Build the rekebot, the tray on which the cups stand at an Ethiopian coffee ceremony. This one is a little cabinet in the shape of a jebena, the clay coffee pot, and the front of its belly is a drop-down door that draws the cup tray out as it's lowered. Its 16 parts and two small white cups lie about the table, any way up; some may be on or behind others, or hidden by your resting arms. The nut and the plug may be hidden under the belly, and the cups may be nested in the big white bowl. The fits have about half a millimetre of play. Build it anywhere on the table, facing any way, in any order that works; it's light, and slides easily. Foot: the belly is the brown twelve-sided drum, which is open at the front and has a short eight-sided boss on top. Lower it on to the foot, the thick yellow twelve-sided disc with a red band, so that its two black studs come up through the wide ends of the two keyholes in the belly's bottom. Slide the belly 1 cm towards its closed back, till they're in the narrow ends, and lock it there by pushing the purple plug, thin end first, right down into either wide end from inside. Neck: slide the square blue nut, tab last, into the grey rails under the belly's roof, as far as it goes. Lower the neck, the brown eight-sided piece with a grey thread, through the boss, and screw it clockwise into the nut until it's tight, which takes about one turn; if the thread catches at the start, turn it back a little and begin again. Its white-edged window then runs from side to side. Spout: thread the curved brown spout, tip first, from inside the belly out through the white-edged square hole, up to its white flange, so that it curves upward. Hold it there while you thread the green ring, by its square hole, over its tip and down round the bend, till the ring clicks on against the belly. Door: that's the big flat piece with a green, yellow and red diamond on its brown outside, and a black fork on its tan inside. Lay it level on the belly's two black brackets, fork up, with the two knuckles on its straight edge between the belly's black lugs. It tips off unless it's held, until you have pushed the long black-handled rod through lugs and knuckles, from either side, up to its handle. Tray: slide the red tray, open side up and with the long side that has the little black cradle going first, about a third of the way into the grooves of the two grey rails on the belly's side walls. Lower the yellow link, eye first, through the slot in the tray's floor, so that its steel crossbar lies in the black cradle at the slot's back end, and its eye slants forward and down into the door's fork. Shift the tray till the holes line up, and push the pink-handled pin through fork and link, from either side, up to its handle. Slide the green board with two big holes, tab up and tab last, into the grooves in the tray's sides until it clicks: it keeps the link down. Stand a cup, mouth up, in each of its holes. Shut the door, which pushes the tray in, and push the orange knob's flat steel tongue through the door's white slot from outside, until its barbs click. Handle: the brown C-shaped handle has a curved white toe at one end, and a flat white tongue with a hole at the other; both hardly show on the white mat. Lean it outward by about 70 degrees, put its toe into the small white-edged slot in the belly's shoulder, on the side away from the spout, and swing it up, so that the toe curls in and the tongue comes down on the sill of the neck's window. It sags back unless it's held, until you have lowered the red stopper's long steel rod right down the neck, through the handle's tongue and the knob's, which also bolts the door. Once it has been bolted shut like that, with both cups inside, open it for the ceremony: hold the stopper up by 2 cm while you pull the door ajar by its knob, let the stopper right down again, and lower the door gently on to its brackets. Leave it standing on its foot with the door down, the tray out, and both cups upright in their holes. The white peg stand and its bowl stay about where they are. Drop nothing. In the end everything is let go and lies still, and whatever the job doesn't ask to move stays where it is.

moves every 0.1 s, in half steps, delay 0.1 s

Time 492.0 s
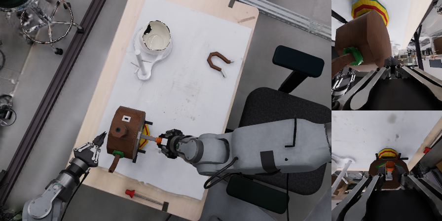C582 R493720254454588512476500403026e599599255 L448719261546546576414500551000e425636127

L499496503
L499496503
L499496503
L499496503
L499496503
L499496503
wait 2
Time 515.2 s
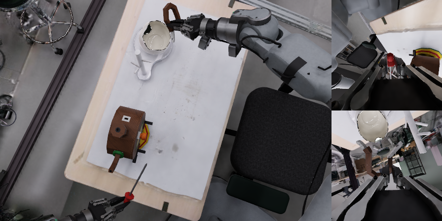C582 R501694352417545533451468419011e617630259 L469716203577558527438554557018e422628105

R484476500498506508490 L499478510499486494490
R484474500497506511490 L499476510499486494490
R481474500496504512490 L498474508499488491490
R484478500496504509490 L499476510500488493490
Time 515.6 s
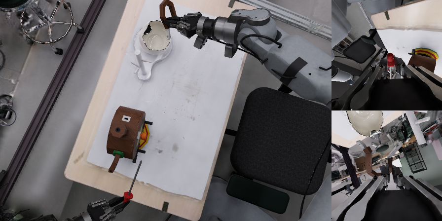C582 R497688352415539535450464421011e617630258 L469713204577555533436560549018e422628102

R486478499495504508490 L499478510499488494490e503486489
R484476496494506509490 L501476509498488492490e503482493
R482474497494506509490 L498480508496488493490
R481474493492504510490 L497482507496488493490
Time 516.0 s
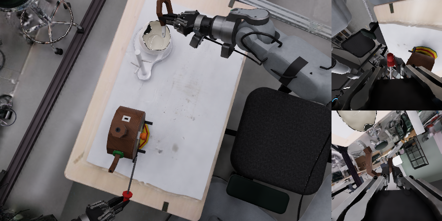C582 R494684352414535537450458425011e617630259 L469709206577551538436565541018e423627099

R484478496492506510490 L497480507499488494490
R483478492489506509490 L498478508499486494490
R483480484487504510490 L499476510498486492490e505476492
R483478484487504510490 L500474512497486490490e507470496
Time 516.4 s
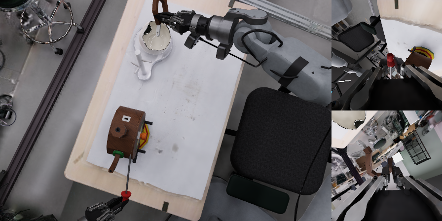C582 R491679351413532538450449430011e617630258 L469706206576548544437570533018e423626096

R485480483485506509490 L496480509496486493490
R487484487488504507490 L499486505497490495490
R492492486493502504490 L500486504499494498490
R497498488494502501490 L499486505499494498490e506474506
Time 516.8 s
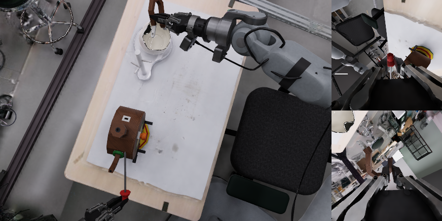C582 R488676349413531539451441436011e618631258 L469703208575545549439575525018e424623095

R497496488492500502490 L499486505501494497490e507472508
R498494489492500502490 L498490504499496498490
R499496491494500501490 L499490505501496497490
R498498489495500503490 L500488507501496497490
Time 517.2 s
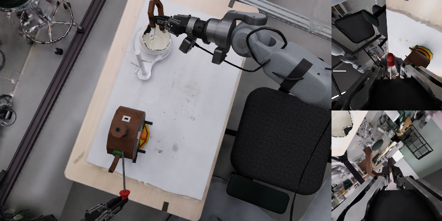C582 R488675347413532538451437439011e619632258 L469702208574544551440577522018e424620096

R498498489495502503490 L499488505501496497490e506478506
R498498489492502502490 L499490505499494498490e508474509
R495494489493500504490 L499490505
R497496490495500503490 L499490505500496500490
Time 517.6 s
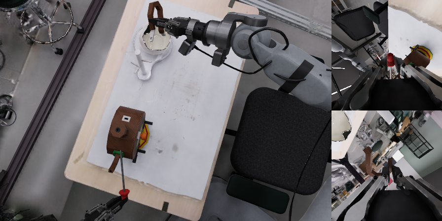C582 R488675345413531537452434443011e620633257 L469701209573543553441579518018e425617097

R498498489494500501490 L498488508501496497490
R498496489494500501490 L499488505501496497490
R499496491495500503490 L499490505501494497490e506478506
R499500494 L498492504e507478508
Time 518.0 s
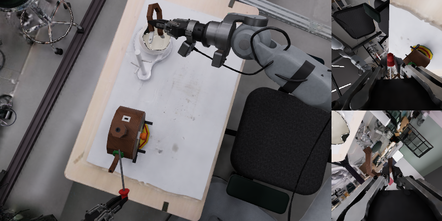C582 R487674343412532536453431445011e621634257 L469699210573541555443580516018e425616096

L498496501
L499494503
L500492504
L500492504
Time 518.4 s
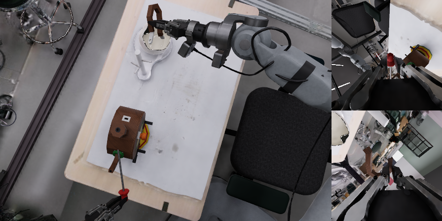C582 R487674343412531536453430446011e621634257 L469700209572541555443581515018e426614097

L499492505
L499494505
L498496504
L498496504
L499496503
L499496503
L498496504
L498496504
L499496503
L499496503
L498496504
L498496504
R502500487494502501490 L500490507499496498490
R502500476488502503490 L499482510496490493490
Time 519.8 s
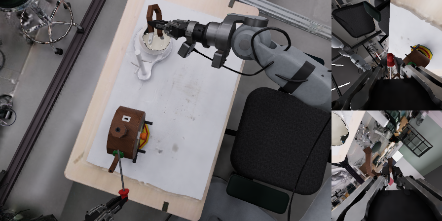C582 R487674342412532536453430447011e621635256 L469699210572541556443581515018e426614097

R499494468487500506490 L501480509495488491490
R500492469489500505490 L501482509497488490490e507480500
R499494472489500505490 L501484509498490492490e509476506
R499494472490500506490 L500484507496490493490
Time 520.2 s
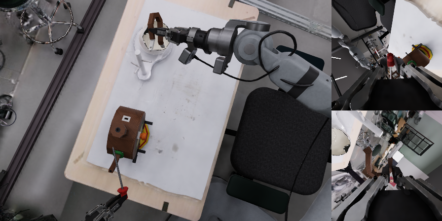C582 R488675337412533534454424454011e625640255 L469696212570538560448585507018e427612096

R501496471490500506490 L499482510495490491490
R502498468490500506490 L501482509495490491490
R502494468490500506490 L499484510495490491490
R501496471490500506490 L501484509495490491490e511474507
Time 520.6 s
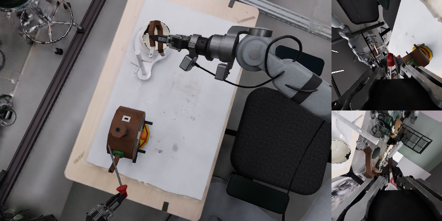C582 R488675331411533531457419461011e628646252 L470693214568536564453588500018e428609096

R499496472490502506490 L501484509495490491490e512470512
R498498471491504508490 L502484508495490491490
R498496471491504508490 L501484509495490491490
R500498469489504509490 L502482511494492490490
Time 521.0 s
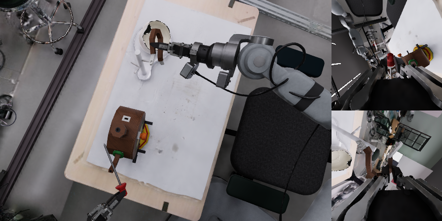C582 R489676325410531531460414468011e630654249 L470690216565534568460592493018e430606098

R499494472491504508490 L500482512495492491490e511476510
R497500472489504509490 L500482512492490491490e516470514
R495502473487506513490 L501480513491488489490
R497510472485508514490 L501480513493490488490
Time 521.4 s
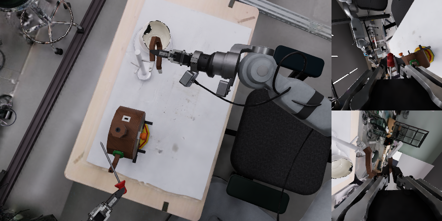C582 R489675319409528531464409477011e632661246 L470686218563532571469594485018e431602099

R496510470486506511490 L503480512493490488490
R492510472486506511490 L500480516491490489490e516474514
R492512479484508512490 L503476517490490487490e518470517
R493518476484508512490 L501476518490488487490
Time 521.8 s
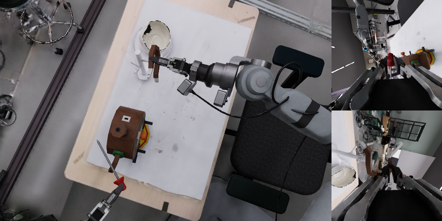C582 R488677314409523534472405489011e634667242 L470682222560530574481595477018e433598101

R493514481487506510490 L501482513493492488490
R491516482487504510490 L501482513493492488490
R489518486486506511490 L497480518490490487490
R488522484484508512490 L501476518490492487490
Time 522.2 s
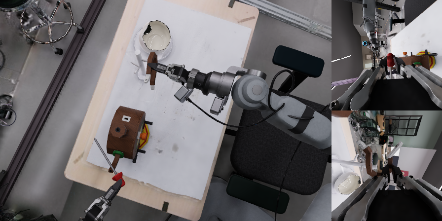C582 R486681311409519536479402500011e635670240 L469678225557529577493595469018e436594103

R488518484486506511490 L500478516491492489490
R488520484485504509490 L498480515492492491490
R488520488485506509490 L500478516491492489490
R487522487486506511490 L501478518490492487490e503494498
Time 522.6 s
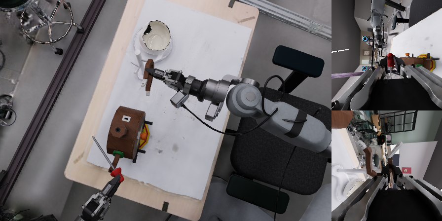C582 R484685308409517538487402512011e634673239 L469674229554529579504593462018e439590106

R486524485486506511490 L500478516493494488490e499502491
R490516492490504506490 L503478512498496492490
R489514490491502505490 L500482512496496493490
R488516491488504507490 L499480514494496490490e493508488
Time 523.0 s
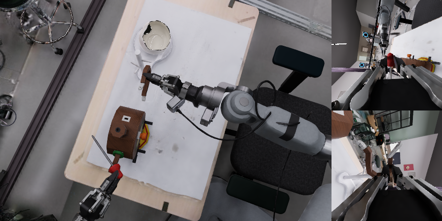C582 R482689306409515540494403521011e633677238 L469670231553529580514590458018e440589106

R486524488486504508490 L498480515491494489490e489516481
R486522488486504508490 L498474520493492488490
R487520489488504507490 L501474518495496491490
R486518488490504506490 L500476516495496491490e490514487
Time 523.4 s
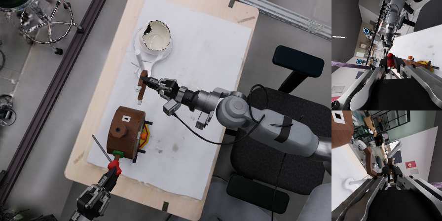C582 R479693304410514541500405531011e632681237 L469667234552530580523585453018e439590104

R484518486488504507490 L499478517494494490490e482524478
R483520484488504507490 L501474518494494487490
R483520487488504507490 L501474518494496487490
R483518487490502506490 L499476517494496490490e487520487
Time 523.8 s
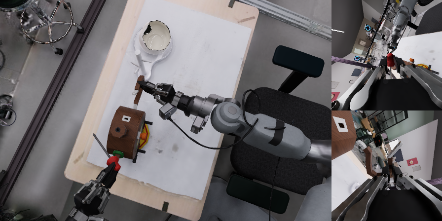C582 R476697301410513543505408539011e629686236 L468664237551530580533580449018e438592102

R486518488491502505490 L499474517494494490490e480528479
R487518489490504503490 L498468520493494485490
R487518489489504505490 L501470521491494485490
R486514488491502505490 L498474520492494486490e486522492
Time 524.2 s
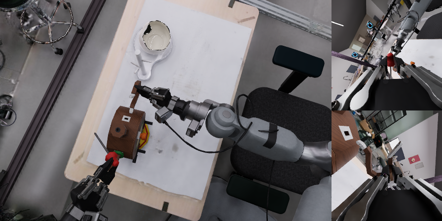C582 R473701298411513543509411545011e627691234 L468659241551531581543572446018e436595101

R489512490495502503490e485532483 L500472519492494486490e481530488
R492508495495502503490e487532482 L497468523492492484490
R493506497495502503490 L500470523492494484490
R495504499 L500476519493496488490
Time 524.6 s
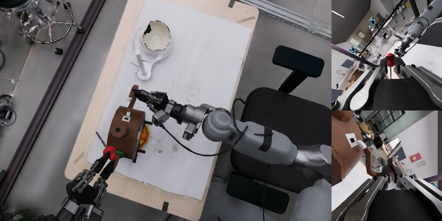C582 R471703296411513544512414549011e625696231 L467655245550531581554562443018e434598101

R497504499 L498478520492494486490e493510504
Re492518486 L497476523490492483490e492512507
Re491522485 L497474523490494483490
R499498503 L499478517493496488490
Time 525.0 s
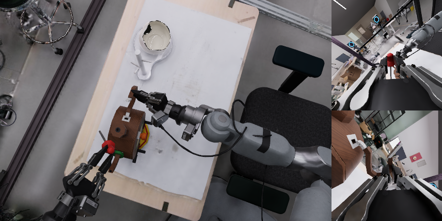C582 R471704295411513544512414550011e623698230 L467652249549532581563551442018e433599103

R499496503 L499480517493496488490
L497484518491494485490
L496484521492494486490
Re494514490 L497484518493494488490
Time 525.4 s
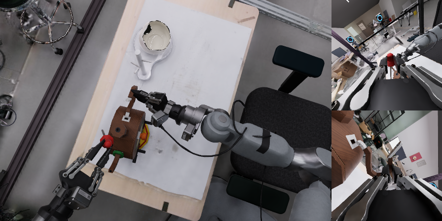C582 R471704295411513544512414550011e623700229 L466649252549532581570540441018e433598105

Re493516488 L500488512496498493490
L501490509496498493490
L498490513493496488490
L499488514493496488490
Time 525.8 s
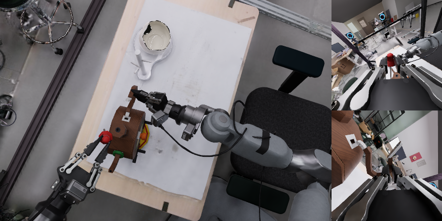C582 R471704296411513544512414550011e622701228 L465647255549533581575532442018e433599107

L499490514494496490490
L500490512495498491490
Re494512490 L501492509496498493490
Re493514488 L501492509496498493490
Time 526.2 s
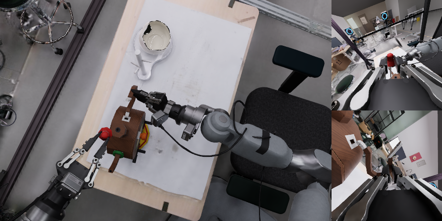C582 R471704296411513544512414549011e622702228 L464646257549533581579523443018e433599109

L502492508495498491490
L502492511495498491490
L502492511495498491490
L502492511493498492490
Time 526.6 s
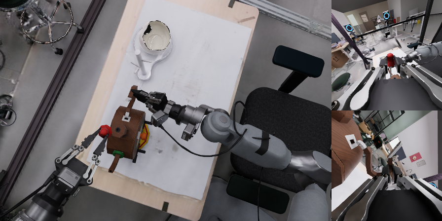C582 R471704296411513544512414550011e621703226 L464646259549533580581516443018e433599111

L501492509496498493490
L501492509495498491490e493510504
Re495510491 L502494508491498489490
Re495510491 L503490510493498488490
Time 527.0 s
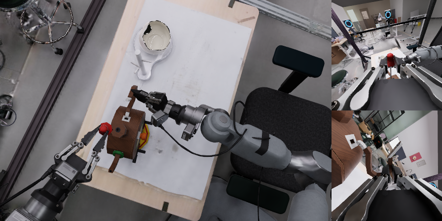C582 R471704296411513544512414549011e621703226 L464646260550535579583508444018e433600112

L503490512494498490490
L502494508495498491490
L502494503
L503494501
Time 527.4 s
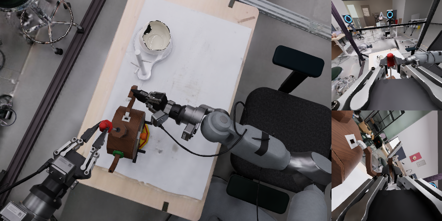C582 R471704296411513544512414550011e620704225 L464646262551535579584500446018e433601114

L503494501
L503494501
L500496500
hold
hold
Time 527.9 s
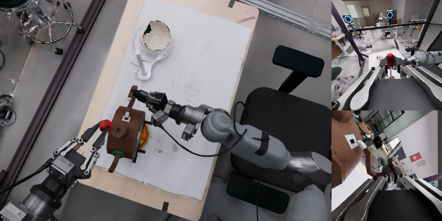C582 R471704296411513544512414550011e620704225 L464645262551535579584500446018e433601114

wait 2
R499500498503500498490
R498500497506500499490
R496500493508500498490
R498502492506500499490
R498500492506500499490
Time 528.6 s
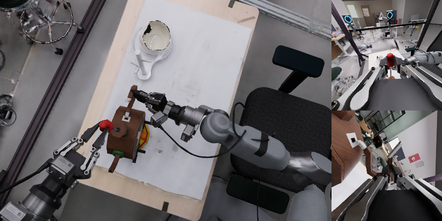C582 R470704295411512545511412546011e621704225 L464645262551535579584500446018e433601114

R498500497
R498500497e497506495
Re497506495
hold
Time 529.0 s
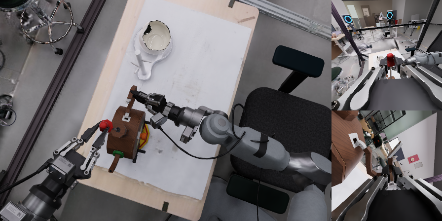C582 R470704295411512545511411544011e620705225 L464645262551535579584500446018e433601114

hold
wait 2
R501498497
R501498497502500499490
hold
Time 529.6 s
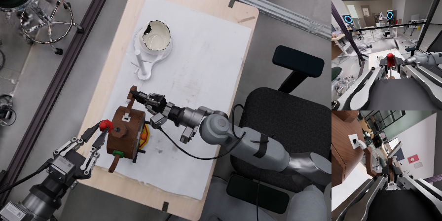C582 R470703294411511545511411543011e620705225 L464645262551535579584500446018e433601114

R499500498503500498490
hold
R501500497503500498490e498508492
R501498497506500499490e497508490
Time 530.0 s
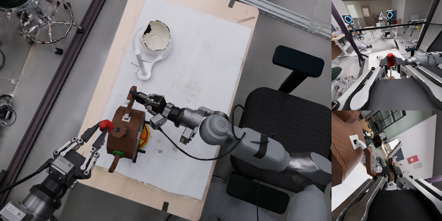C582 R470703294411511545510410542011e620705225 L464645262551535579584500446018e433601114

R500496496506500499490
R500498496506500499490
R500498496506500499490
R500500496506500499490
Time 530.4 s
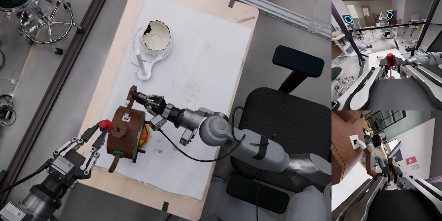C582 R470702294412510546509408537011e620706224 L464645262551535579584500446018e433601114

R500498496506500499490
R500500496505500497490
R500500496506500499490e497508490
R500498496508500498490e495510489
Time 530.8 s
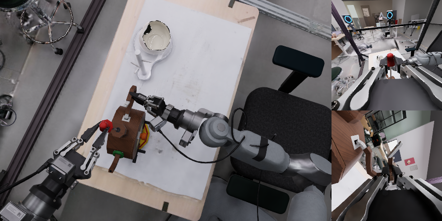C582 R470701293412509546508406533011e620705224 L464645262551535579584500446018e433601114

R499498494508500498490
R499492494511500498490
R499496494512500497490
R500496493511500495490
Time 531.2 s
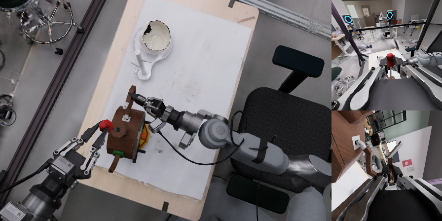C582 R469700292412506547506404526011e620706223 L464645262551535579584500446018e433601114

R499496491511500495490
R498496492512500497490e498506492
R498498492512500497490e495510489
R499496491511500495490
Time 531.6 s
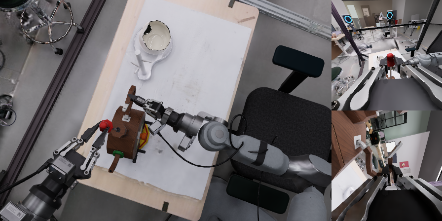C582 R469699291412504547504401516011e620706223 L464645262551535579584500446018e433601114

R498496489511500495490
R498498489512500497490
R499500494506500499490e498506492
R500504496e498508492
